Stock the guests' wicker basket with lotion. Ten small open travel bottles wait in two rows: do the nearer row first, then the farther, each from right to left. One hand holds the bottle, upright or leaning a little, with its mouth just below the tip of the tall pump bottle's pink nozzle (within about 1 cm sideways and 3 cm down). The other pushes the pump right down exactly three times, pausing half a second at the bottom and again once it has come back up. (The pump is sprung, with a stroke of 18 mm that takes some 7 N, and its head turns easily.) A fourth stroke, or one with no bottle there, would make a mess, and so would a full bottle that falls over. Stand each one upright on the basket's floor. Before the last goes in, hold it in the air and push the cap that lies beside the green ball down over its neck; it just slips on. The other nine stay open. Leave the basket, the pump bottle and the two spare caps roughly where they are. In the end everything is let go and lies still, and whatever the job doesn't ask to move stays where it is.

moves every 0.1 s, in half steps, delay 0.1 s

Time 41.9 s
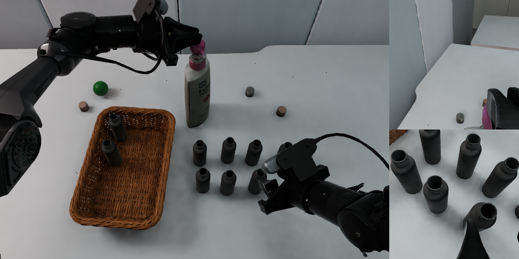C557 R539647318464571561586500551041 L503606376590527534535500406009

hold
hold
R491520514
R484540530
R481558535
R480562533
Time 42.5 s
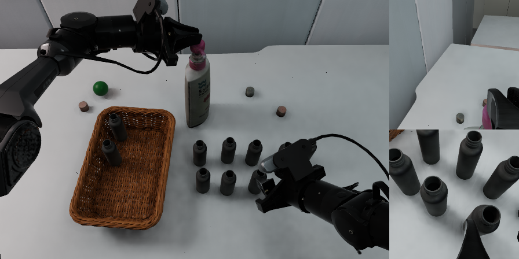C557 R537652320464571560586500551041 L503606376590527534535500406009

R485552526
R490546519
R494528511
R497516507
R500510502
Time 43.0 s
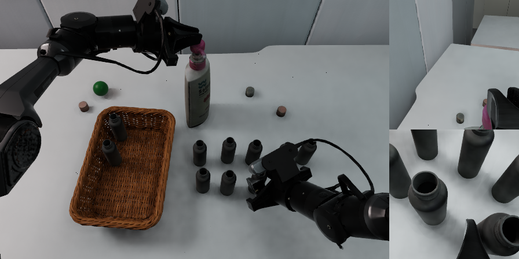C557 R536660324464570562586500550041 L503606376590527534535500406009

R500510500
R500508498
R500508498
R500506498
R500504498
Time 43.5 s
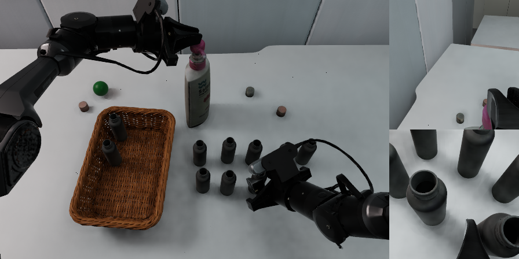C557 R536660324464571561586500551041 L503606376590527534535500406009

hold
hold
hold
R500500500500500500482
R500500500500500500482
R500500500500500500492
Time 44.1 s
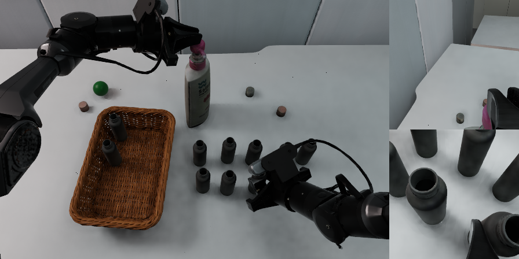C557 R536661324464571561586500551031 L503606376590527534535500406009

R500500500500500500492
R500500500500500500493
hold
R500472500498502500490
R500444502496504501490
R488406521493508504490
R476382540489510508490
R461382559487502507490
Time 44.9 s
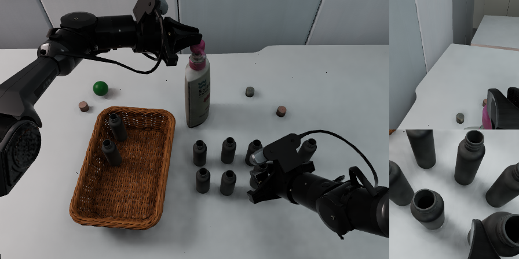C557 R534649327465572560588504547030 L503606376590527534535500406009

R467418546491496504490
R458424554489488504490
R446430575487472505490
R431426600485456505490
R422444604487448505490
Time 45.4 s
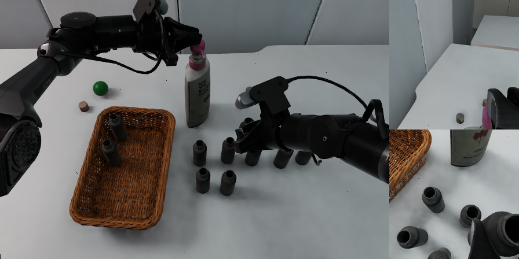C557 R524632343457575549582511556030 L503606376590527534535500406009

R421464599486448503490
R429480578488458502490
R438484562492470502490
R448482544496482501490
R454480534498490500490
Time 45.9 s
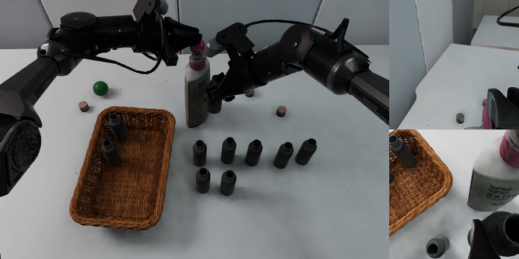C557 R509628362444577532565517574030 L503606376590527534535500406009

R473484518
R486488503
R495492497
R497492496
R497492496
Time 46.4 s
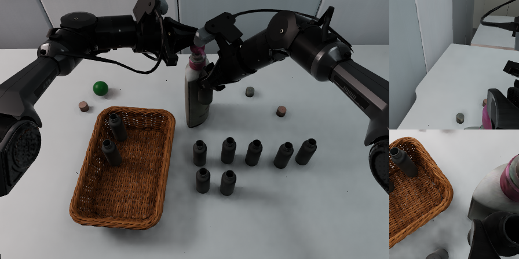C557 R506627365444577530564517575030 L503606376590527534535500406009

R497490496
R497492496
R500494498
R500496500
R500496500
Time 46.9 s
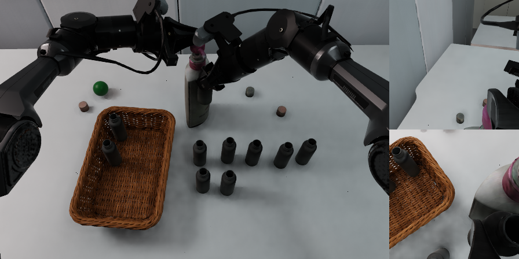C557 R506627365444577529564517575030 L503606376590527534535500406009

hold
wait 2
L498534500495498503500
L496568501491498508500
L492594502488498511500
L493606504486496511500
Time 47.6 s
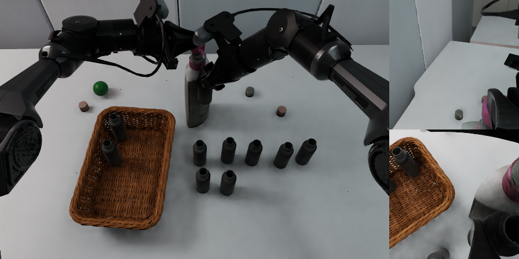C557 R506627365444577530564517575030 L503609375590528533535500406009

L490624502482496514500
L490644500479496517500
L490644500477498517500
L490636500479498519500
L490626500481496518500
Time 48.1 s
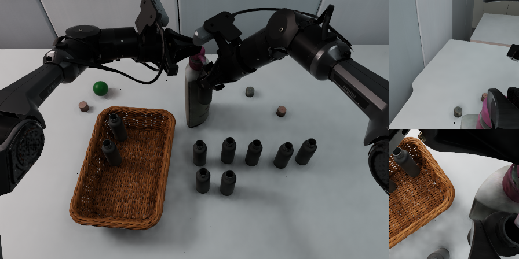C557 R506626365444577530564517575030 L503613376590527533535498406009

L490624500481496518500
L490624500481496518500
L490622500481498518500
L490622500481498518500
L490622500481496518500
L492574500489498515500
L496524499496498509500
L498482498501500506500
L502440500506500501500
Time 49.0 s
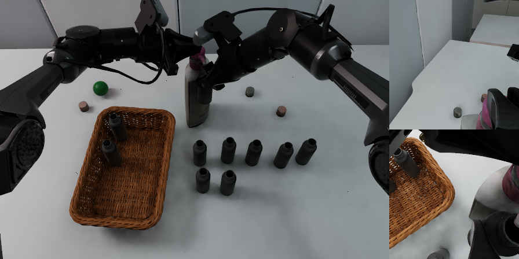C557 R506626365444577530564517575030 L503612376590527533535498406009

L502450500
L500484500
hold
hold
hold
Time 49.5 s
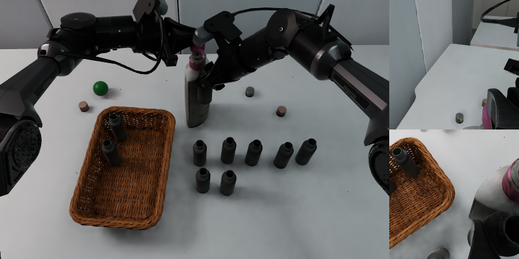C557 R506626365444577530564517575030 L503607376590527533534500406009

hold
L498532500497498505500
L496564501491498508500
L494590499488498511500
L494606501486498511500
L492626502482498514500
L492644500479498517500
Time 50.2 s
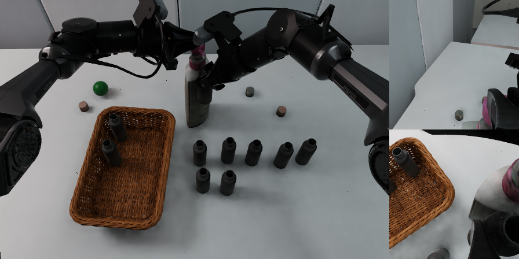C557 R506626365444577530564517575030 L503610376590527534535499406009

L492644500479498517500
L492636500481498516500
L492626500483498516500
L492622500481498516500
L492622500481498518500
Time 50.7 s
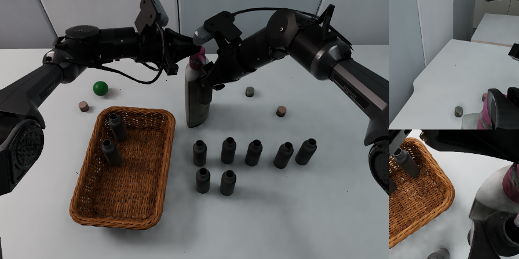C557 R506626365444577530564517575030 L503613376590527534536497407009

L492622500481498518500
L492622500481498518500
L491622498481500518500
L493572497488500513500
L498524498496500509500
L500482498501502504500
L504440497508502500500
L504452497506502501500
L500484500
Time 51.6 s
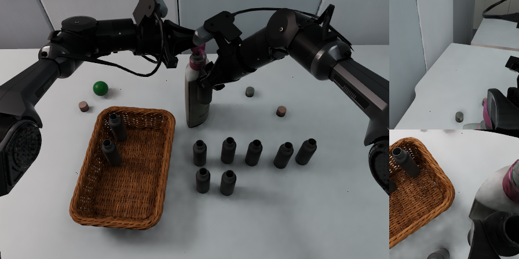C557 R506626365444577530564517575030 L503606376590527534535500406009

hold
hold
hold
hold
L498534500496500503500
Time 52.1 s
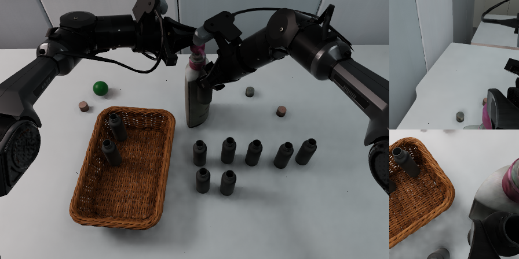C557 R506626365444577530564517575030 L503606376590528534535500406009

L496568501491498506500
L496596501488498509500
L494610501486498509500
L494624501482498512500
L492644500479498517500
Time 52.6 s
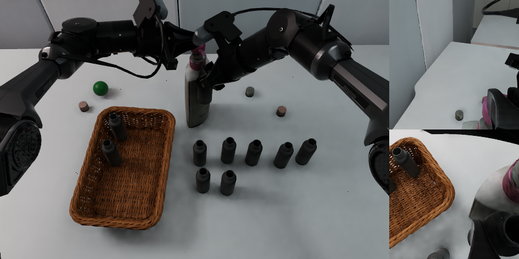C557 R506626365444577530564517575030 L503610376590527534535499406009

L492644500479498517500
L490636500479498517500
L492626500481498516500
L491624498481498518500
L491624498481498518500
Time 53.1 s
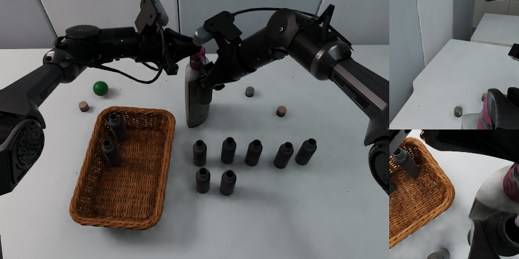C557 R506626365444577530564517575030 L503613376590528533535497407009

L489624498481498518500
L489622498481498518500
L490622500483498518500
L494572499488500513500
L498522498496500509500
L500482498501500504500
L502438498508502498500
L502452498508502498500
L502486498
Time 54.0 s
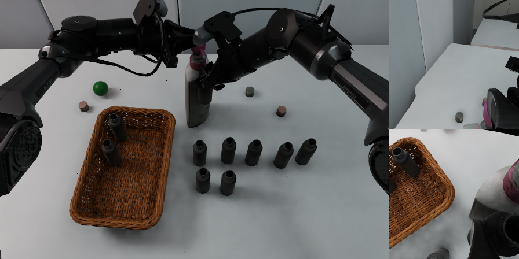C557 R506626365444577530564517575030 L503606376590526534535500406009

hold
hold
hold
R508504478 L489470494501496496500
R515508456 L477440488502494491500
R492514424504502499490 L475432487502494491500
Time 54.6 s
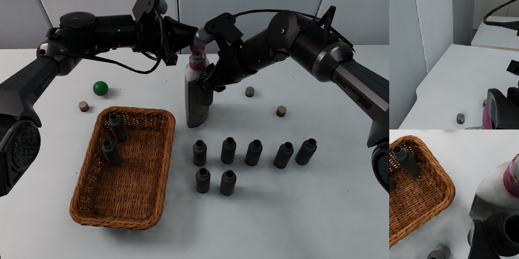C557 R507627361445578530565517574030 L503604375590526534535501406009

R463516402508502500490 L475436489502494489500
R422518390511500502490 L481462496500496492500
R399518390513500503490 L487484499499498494500
R379520413515498503490 L491494498
R368522436519494502490 L493496497
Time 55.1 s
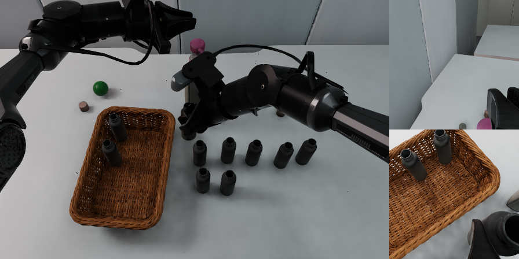C557 R492631339444576534563512576030 L500596374590523537537502407009

R364520494518496500490 L493496497
R362524543518498500490 L493496497
R378532581516506501490 L495496497
R395538594515510501490 L498496498
R431566570508508500490 L500496498
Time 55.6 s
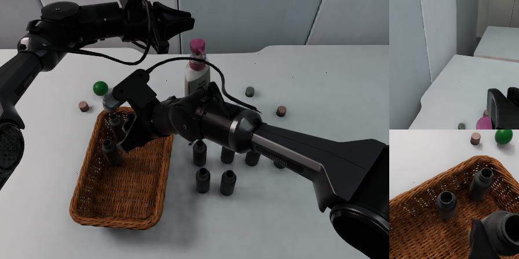C557 R464636345444571543563503578030 L500596374590522537538501407009

R462590543
R484594520
R490582510
R493566508
R497560505
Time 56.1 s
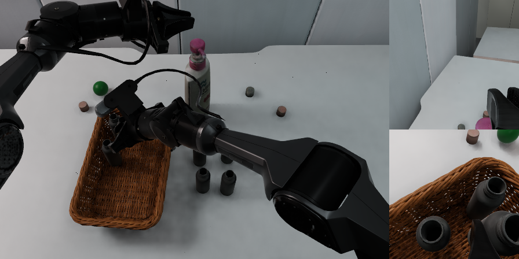C557 R460652350445570545564501577030 L500595374590522537538501407009

R498542502
R500526502
R500514502
R500510502
R500510502
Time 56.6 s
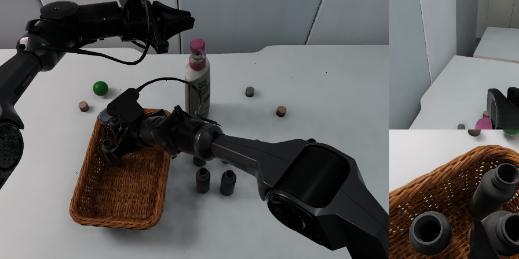C557 R460656350445570545564501577030 L500595374590522537538501407009

R500512502
R500510500
R500508500
hold
hold
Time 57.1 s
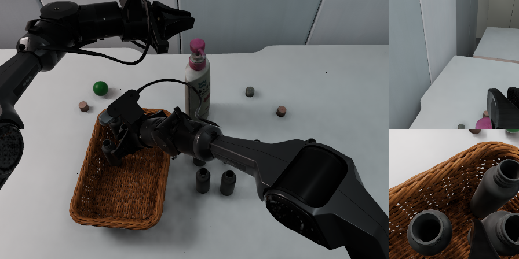C557 R460658350445570545564501577030 L500595374590522537538501407009

hold
hold
R500498500502500500514
R500500502500500500511
R500500500500500500506
hold
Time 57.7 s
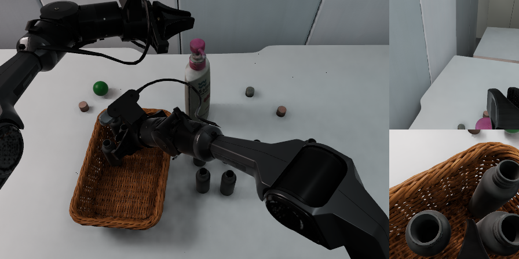C557 R460658350445570545564501577041 L500595374590522537538501407009

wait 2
R505472495
R512444489
R539424469
R563412450
R602436431500502498500
R627460424500504498500
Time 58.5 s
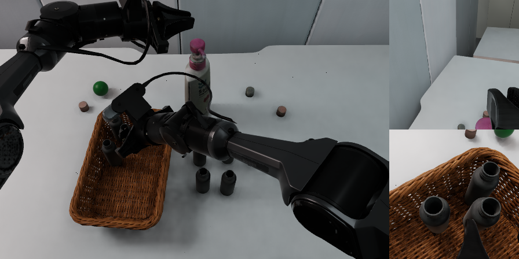C557 R469645343446571545564501577041 L500595374590522537538501407009

R644488427502508500500
R652502435502512502500
R655508439502514502500
R653508439502516502500
R645506443502518502500
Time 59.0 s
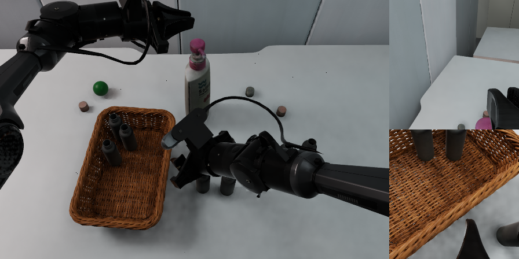C557 R501646327450572548570500572041 L500595374590522537538501407009

R637506444502518502500
R608504459502516502500
R583502468502512502500
R546498486504506501500
R522496495
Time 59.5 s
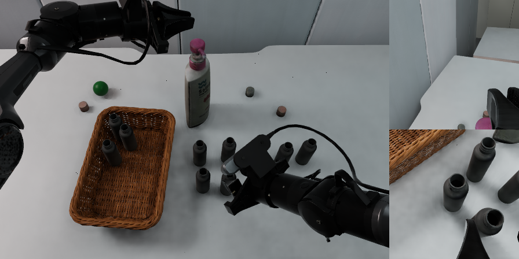C557 R522647317455572553576500564041 L500595374590522537538501407009

R506494501
R502494502
R502496502
R504498501
R504498501
hold
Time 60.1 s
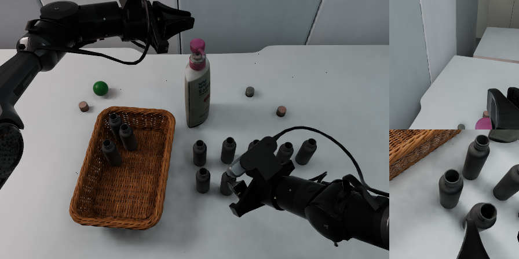C557 R523647317455571554577500564041 L500595374590522537538501407009

hold
hold
hold
R488522513
R479542527
R476560532
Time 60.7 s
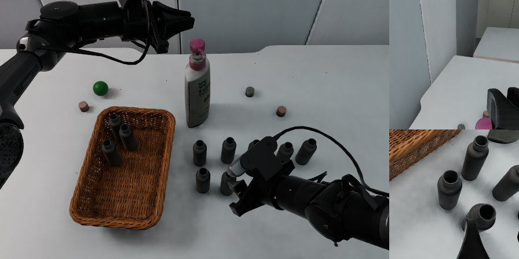C557 R522649319455571554577500564041 L500595374590522537538501407009

R476560532
R481552525
R485546517
R490528512
R493514508
